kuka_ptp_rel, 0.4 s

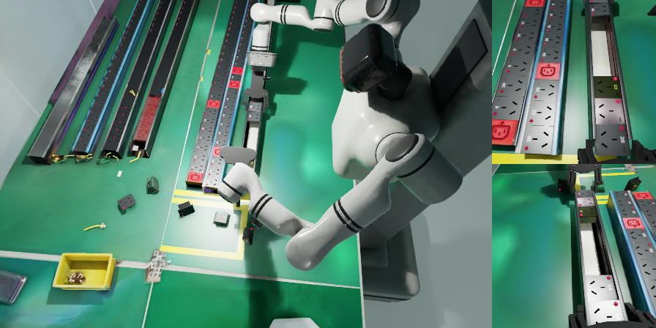R joints 28 90 -86 -43 -101 -90 71, 322 -262 70, 1 57 -82, 100 -1 0, 61. L joints -38 -102 111 75 113 76 239, 326 71 63, -1 -45 -89, -100 1 1, 60. Camera 262 546 1014, 6 -51 -86, -99 -11 0

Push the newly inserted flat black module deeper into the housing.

R: GRIP(20.5)
L: PTP_REL {A1 4.36, A2 1.83, A3 -0.91, A4 -0.02, A5 -1.42, A6 -1.68, A7 5.65}
L: GRIP(58.8)
